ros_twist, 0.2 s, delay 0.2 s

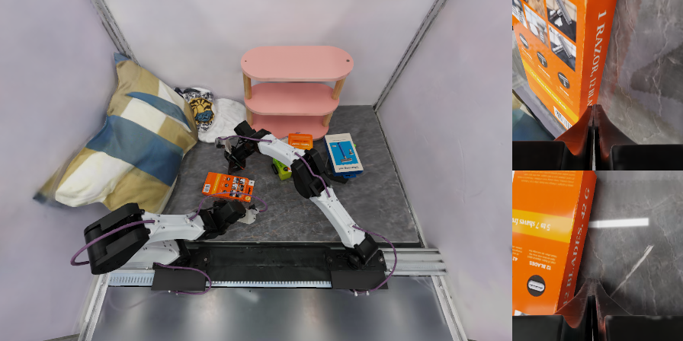R 362 158 19, -23 77 -60, 95 3 -32, 0. L 217 174 32, 73 -9 -68, -68 2 -73, 0. Camera -113 17 855, 50 3 -87, 1 -100 -3

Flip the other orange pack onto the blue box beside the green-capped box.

right_twist: {linear: {x: 0.001, y: 0.000, z: -0.015}, angular: {x: 0.00, y: 0.00, z: 0.00}}
right_gripper: {position: 0.000}
left_twist: {linear: {x: 0.008, y: 0.003, z: -0.014}, angular: {x: -0.01, y: -0.01, z: 0.00}}
left_gripper: {position: 0.000}
